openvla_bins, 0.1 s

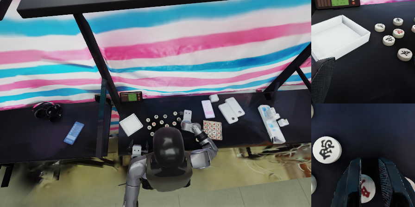R 200 128 1129, 10 -3 99, 99 14 -9, 16. L -96 233 1003, 8 -70 71, 100 8 -3, 82. Camera 1071, -2 -47 -88

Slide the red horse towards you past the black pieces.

126 132 126 128 126 124 48 128 128 128 128 128 128 255
